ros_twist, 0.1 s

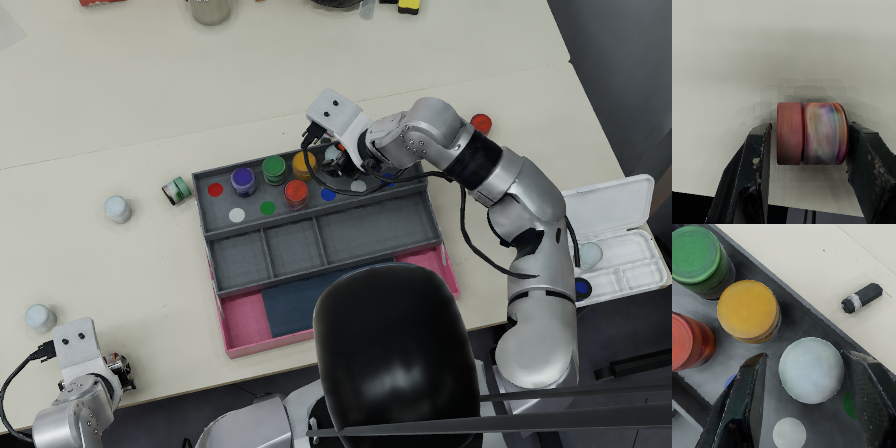R 377 -19 103, 40 40 -83, 71 -71 0, 42. L 165 342 19, 49 6 -87, 14 -99 1, 38. Camera -66 72 950, 37 -8 -92, -20 -98 0

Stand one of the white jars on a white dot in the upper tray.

right_twist: {linear: {x: -0.018, y: -0.007, z: 0.102}, angular: {x: 0.17, y: -0.11, z: 0.00}}
right_gripper: {position: 0.041}
left_twist: {linear: {x: -0.001, y: 0.002, z: -0.005}, angular: {x: -0.01, y: 0.00, z: 0.02}}
left_gripper: {position: 0.022}
